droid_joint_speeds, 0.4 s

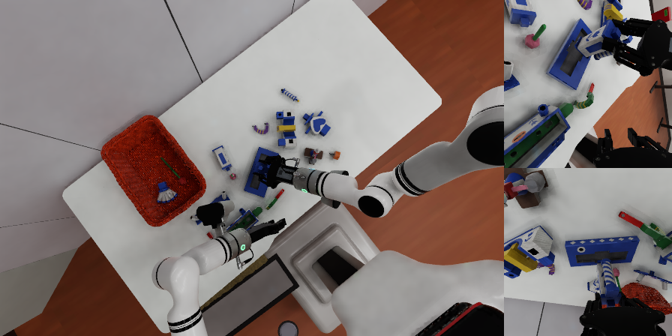R joints 95 94 -13 97 6 -44 139, 417 20 115, 59 38 -71, -53 85 1, 32. L joints -34 -93 -76 -68 -92 91 181, 270 82 115, -25 -63 -73, -30 -67 68, 33. Camera 381 80 825, 8 -6 -100, -61 -79 0

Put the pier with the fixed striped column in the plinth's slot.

[-0.06, 0.09, -0.03, -0.10, -0.05, 0.00, -0.01, 1.00, 0.00, 0.00, 0.00, 0.00, 0.00, 0.00, 0.00, 0.46]
